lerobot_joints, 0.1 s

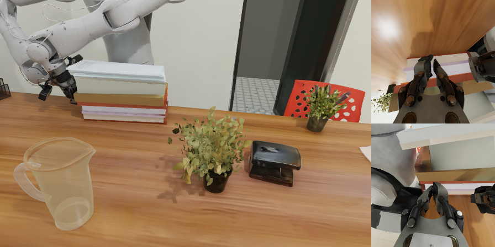R joints -21 -26 -43 -102 -70 -12 -45, 142 -100 71, -11 97 -22, 99 11 1, 0. L joints 12 -117 22 -45 -3 -5 -88, 254 -102 49, -22 31 -93, -96 -21 15, 0. Camera 1110 466 498, -86 -12 -50, -16 99 4
{"right_j1.pos": -20.5, "right_j2.pos": -26.5, "right_j3.pos": -42.7, "right_j4.pos": -102.2, "right_j5.pos": -69.6, "right_j6.pos": -12.4, "right_j7.pos": -45.0, "right_grip.pos": 0, "left_j1.pos": 11.7, "left_j2.pos": -117.4, "left_j3.pos": 22.1, "left_j4.pos": -45.3, "left_j5.pos": -3.2, "left_j6.pos": -4.6, "left_j7.pos": -87.6, "left_grip.pos": 0}

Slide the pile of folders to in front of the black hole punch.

{"right_j1.pos": -20.8, "right_j2.pos": -27.0, "right_j3.pos": -42.8, "right_j4.pos": -102.7, "right_j5.pos": -69.6, "right_j6.pos": -12.2, "right_j7.pos": -43.6, "right_grip.pos": 0, "left_j1.pos": 10.7, "left_j2.pos": -117.5, "left_j3.pos": 23.6, "left_j4.pos": -45.8, "left_j5.pos": -4.8, "left_j6.pos": -4.2, "left_j7.pos": -87.7, "left_grip.pos": 0}
